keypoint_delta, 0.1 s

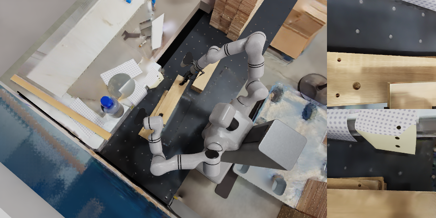R 135 1144 486, -39 92 -8, 39 24 89, 62. L -25 1143 208, 9 97 21, 46 -22 86, 62. Camera 1306, 0 97 24, 100 0 0

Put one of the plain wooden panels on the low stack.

R514498511498497499499499498 L520497523506496505504502508
